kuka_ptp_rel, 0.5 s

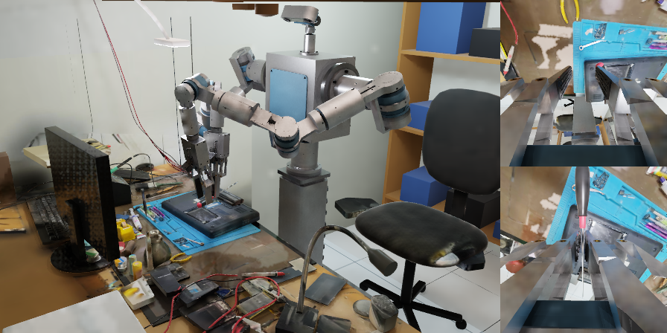R joints 154 -103 -125 -80 33 130 25, 368 -43 141, 9 4 -100, 47 -88 0, 7. L joints -154 -106 147 -57 -58 107 -67, 454 42 176, -19 -9 -98, 7 -99 8, 43. Camera 1094 1239 773, -53 -78 -34, -83 56 0

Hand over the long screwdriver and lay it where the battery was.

R: GRIP(0.0)
L: PTP_REL {A1 -3.66, A2 -2.95, A3 5.05, A4 8.86, A5 -6.42, A6 -6.02, A7 -19.75}
L: GRIP(43.6)
